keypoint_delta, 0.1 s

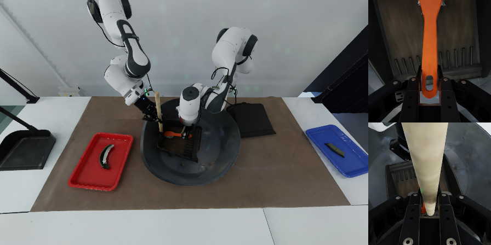R -106 594 441, 69 65 -33, -44 1 -90, 21. L 37 711 409, 1 100 0, 35 -1 94, 24. Camera 803, 2 81 58, 100 -3 0

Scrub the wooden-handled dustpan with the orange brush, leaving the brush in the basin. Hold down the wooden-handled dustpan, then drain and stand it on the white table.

R499502501490502481508502518 L505499501492501476509501522
